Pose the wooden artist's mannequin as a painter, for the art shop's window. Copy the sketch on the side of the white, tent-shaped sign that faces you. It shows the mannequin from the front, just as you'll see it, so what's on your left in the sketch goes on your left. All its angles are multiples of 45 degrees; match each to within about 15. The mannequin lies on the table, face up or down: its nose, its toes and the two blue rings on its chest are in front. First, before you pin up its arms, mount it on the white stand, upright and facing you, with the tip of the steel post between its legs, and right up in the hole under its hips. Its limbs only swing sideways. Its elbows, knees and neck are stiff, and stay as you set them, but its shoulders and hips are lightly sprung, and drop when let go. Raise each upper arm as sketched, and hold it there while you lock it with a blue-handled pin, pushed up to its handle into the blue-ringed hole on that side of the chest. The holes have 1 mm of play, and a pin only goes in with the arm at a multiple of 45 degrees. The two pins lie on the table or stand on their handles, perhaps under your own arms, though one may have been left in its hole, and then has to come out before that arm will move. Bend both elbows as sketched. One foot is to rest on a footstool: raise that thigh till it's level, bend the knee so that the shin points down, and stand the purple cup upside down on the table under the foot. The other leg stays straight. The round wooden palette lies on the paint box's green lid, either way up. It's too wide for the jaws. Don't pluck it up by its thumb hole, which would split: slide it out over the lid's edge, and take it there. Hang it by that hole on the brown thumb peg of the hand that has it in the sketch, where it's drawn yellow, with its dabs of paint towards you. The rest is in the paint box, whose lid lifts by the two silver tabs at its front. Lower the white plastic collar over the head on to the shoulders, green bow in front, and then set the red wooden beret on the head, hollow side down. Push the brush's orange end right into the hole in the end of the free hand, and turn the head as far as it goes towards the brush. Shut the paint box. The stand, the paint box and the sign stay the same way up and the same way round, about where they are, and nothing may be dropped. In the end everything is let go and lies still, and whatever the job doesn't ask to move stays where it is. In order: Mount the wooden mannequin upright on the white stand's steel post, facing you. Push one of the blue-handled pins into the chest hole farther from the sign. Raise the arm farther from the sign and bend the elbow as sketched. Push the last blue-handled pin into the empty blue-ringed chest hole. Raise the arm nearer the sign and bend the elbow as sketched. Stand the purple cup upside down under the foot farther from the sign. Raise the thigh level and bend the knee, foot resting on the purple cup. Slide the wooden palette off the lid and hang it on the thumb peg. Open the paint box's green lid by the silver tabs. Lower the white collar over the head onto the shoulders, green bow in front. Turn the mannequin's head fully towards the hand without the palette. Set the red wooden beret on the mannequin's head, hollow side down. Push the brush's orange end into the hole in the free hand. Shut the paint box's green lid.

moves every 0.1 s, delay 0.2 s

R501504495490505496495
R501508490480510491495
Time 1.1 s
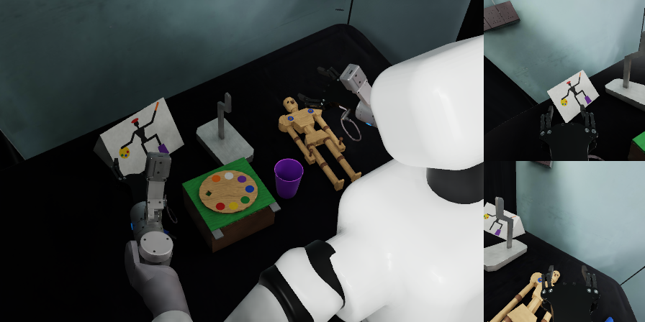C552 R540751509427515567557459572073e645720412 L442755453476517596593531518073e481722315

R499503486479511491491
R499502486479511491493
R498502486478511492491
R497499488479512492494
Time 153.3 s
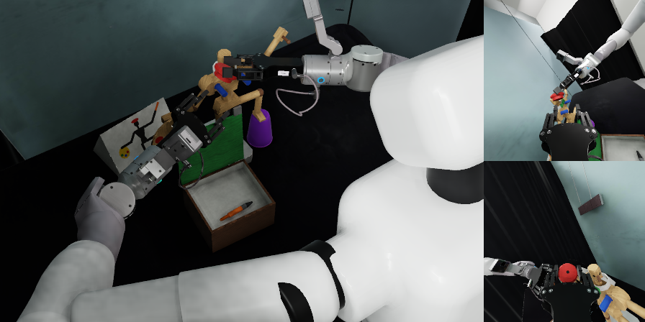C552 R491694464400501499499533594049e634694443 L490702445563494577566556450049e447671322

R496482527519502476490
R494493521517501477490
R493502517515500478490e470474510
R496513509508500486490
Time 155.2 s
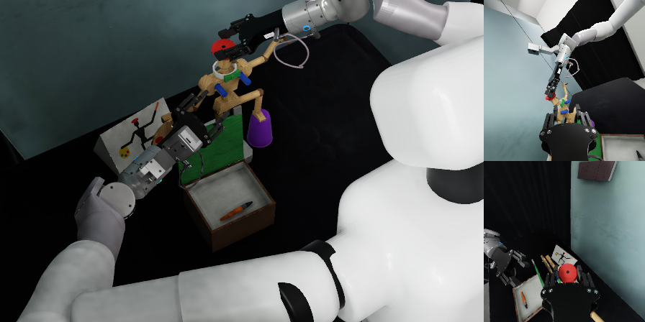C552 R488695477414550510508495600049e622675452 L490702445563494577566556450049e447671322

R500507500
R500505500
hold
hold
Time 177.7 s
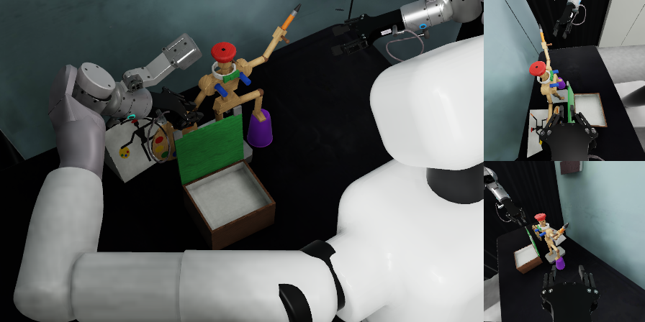C552 R549711499411545507510505599059e661672436 L479712447558568545550514414020e446665335

L487509493498502501500
L486508494
L489506495499501500500
L492505495
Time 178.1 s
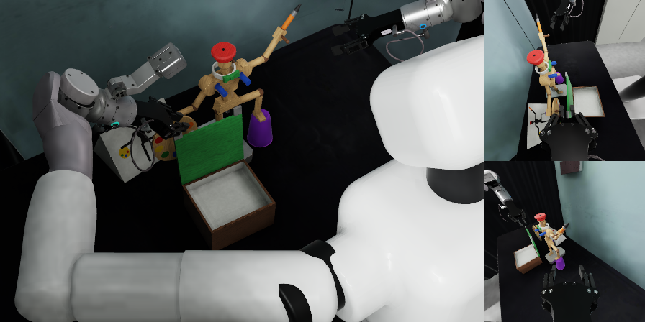C552 R549711499411545507510505599059e661672436 L473715444558569542548513413020e446665334

L492505496498500500500
L493505497
L494504498499501501500
L494504497e500493502
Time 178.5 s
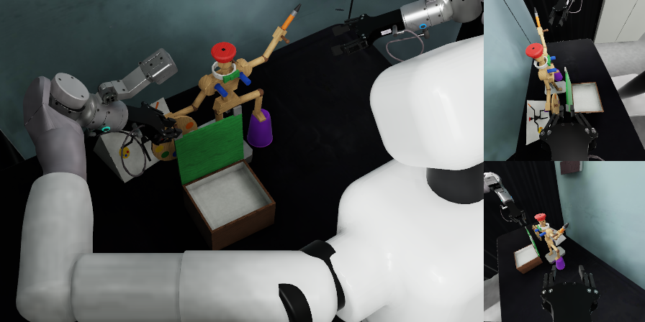C552 R549711499411545507510505599059e661672436 L470717442559570540547511412020e446665335

L495503497e500492501
L495501499
L498499500
hold
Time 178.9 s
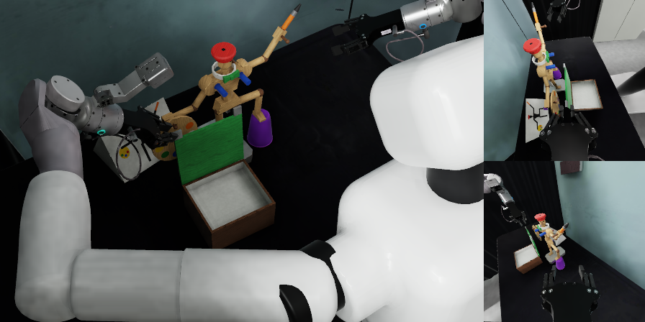C552 R549711499411545507510505599059e661672436 L468719441559571539546511412020e446663335

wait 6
L505504504
L511507507501500501500
L513509506
L509509504
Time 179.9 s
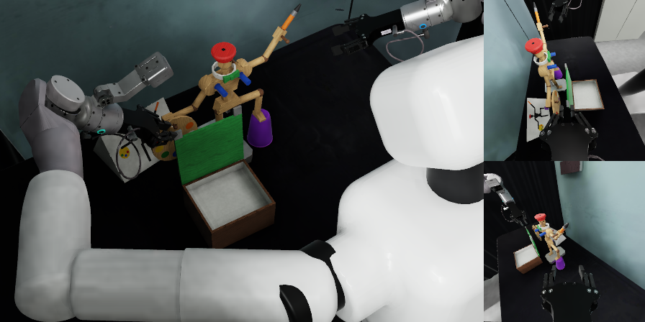C552 R549711499411545507510505599059e661672436 L468719442558571540546512412020e446663335

L504506502499500500492
L502503500499500500492
L500501500500500500494
hold
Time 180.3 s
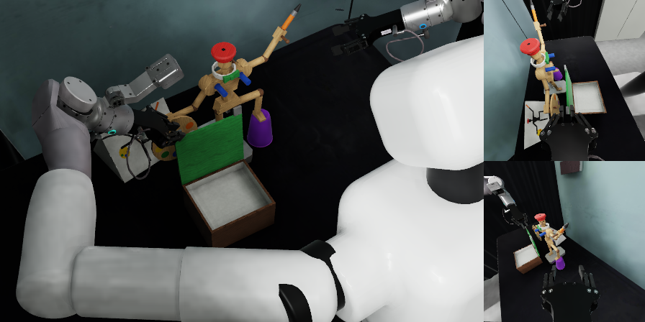C552 R549711499411545507510505599059e661672436 L471721444558571540546512412016e446664336

hold
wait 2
L508501486508500504500
L515501473515500509500
L520503464517501510500
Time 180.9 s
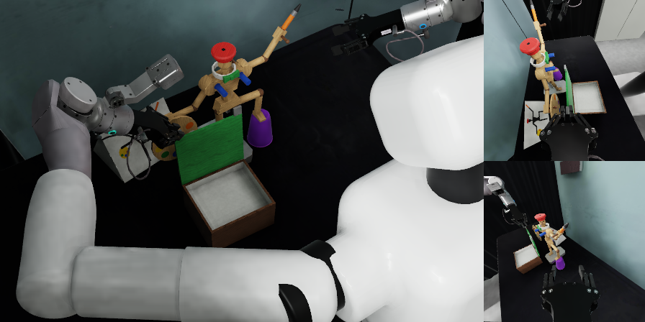C552 R549711499411545507510505599059e661672436 L472722443557571542546515413013e446664334

L521506463518501509500
L522513464517501509500
L521518464516501509500
L520521466517501508500
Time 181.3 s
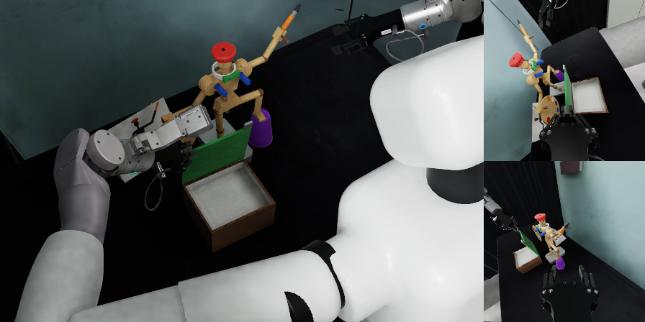C552 R549711499411545507510505599059e661672436 L478723432546565560541544421013e448665311

L518525468517500508500
L517530470516500508500
L516532472515500508500
L514536475515500508500
